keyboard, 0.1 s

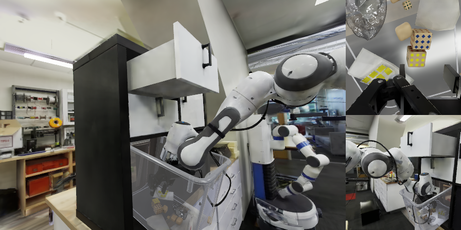R -89 316 661, -38 91 20, -76 -18 -62, 57. Camera 398, 0 -5 100, 100 6 0

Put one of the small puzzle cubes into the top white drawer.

-
